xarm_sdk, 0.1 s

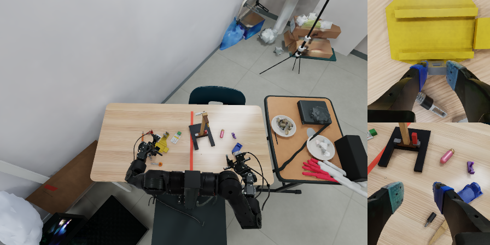R 232 -229 174, 80 37 -47, 42 -91 0, 33. L 299 241 22, 30 -18 -94, -51 -86 0, 20. Camera -160 24 1328, 46 2 -89, 4 -100 0
right.set_servo_cartesian([232.2, -229.1, 174.4, 179.9, -62.2, 24.9])
right.set_gripper_position(300)
left.set_servo_cartesian([299.5, 240.7, 22.0, -179.9, -20.5, -30.8])
left.set_gripper_position(183)

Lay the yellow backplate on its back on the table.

right.set_servo_cartesian([232.3, -228.8, 174.5, 179.8, -62.2, 25.0])
right.set_gripper_position(309)
left.set_servo_cartesian([299.1, 243.5, 22.0, -179.5, -20.3, -30.4])
left.set_gripper_position(0)
